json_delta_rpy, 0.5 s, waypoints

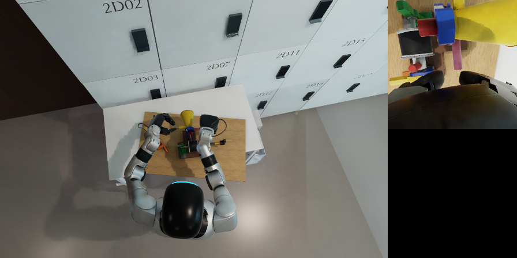R 400 -47 130, 0 21 -98, 99 11 2, 20, tips -26 72 134, -26 98 126, -55 42 57. L 391 94 147, 10 -85 -52, 96 22 -16, 19, tips 25 68 127, 30 97 126, 56 43 50. Camera -14 -21 1181, 36 2 -93, 8 -100 1

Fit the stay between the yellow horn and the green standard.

{"right": {"position": {"x": -90.9, "y": -149.4, "z": 18.3}, "rotation": {"roll": 23.3, "pitch": 3.1, "yaw": -10.0}, "grip": 0.28, "thumb": {"thumb_x": 0.1, "thumb_y": 0.6, "thumb_z": -0.2}, "index": {"index_x": 0.2, "index_y": -0.7, "index_z": -0.2}, "middle": {"middle_x": 0.0, "middle_y": 0.0, "middle_z": -0.1}}, "left": {"position": {"x": -79.9, "y": 95.6, "z": -89.3}, "rotation": {"roll": 16.3, "pitch": -5.4, "yaw": 19.5}, "grip": 0.32, "thumb": {"thumb_x": 0.5, "thumb_y": -1.7, "thumb_z": 0.4}, "index": {"index_x": 0.5, "index_y": 1.6, "index_z": 0.4}}}
